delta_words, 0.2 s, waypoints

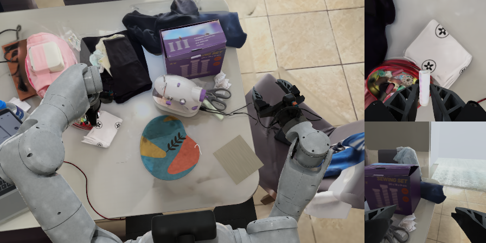R 254 998 454, -36 26 89, 93 3 37, 79. L -335 1125 409, -15 99 -4, 28 0 -96, 12. Camera 1214, -2 95 32, 100 2 0

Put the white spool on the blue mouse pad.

L right 26 down 1 near 9 cw 2 close 7
